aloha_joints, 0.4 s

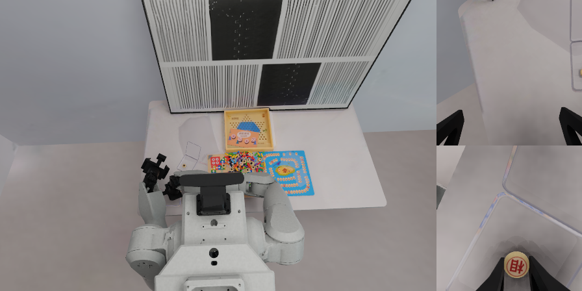R joints -42 -8 88 88 9 -48 56, 316 258 17, -15 31 -94, 90 44 0, 23. L joints -19 2 14 -128 -46 39 50, 467 312 169, 78 -1 -63, -35 -85 -41, 89. Camera -81 -17 1420, 46 -1 -89, -4 -100 -2
[-0.329, 0.037, 0.245, -2.229, -0.800, 0.675, 0.865, 0.99, -0.740, -0.138, 1.538, 1.538, 0.162, -0.830, 0.981, 0.26]

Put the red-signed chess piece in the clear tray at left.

[-0.329, 0.037, 0.245, -2.229, -0.800, 0.675, 0.865, 0.99, -0.715, -0.137, 1.519, 1.527, 0.198, -0.819, 0.994, 0.17]
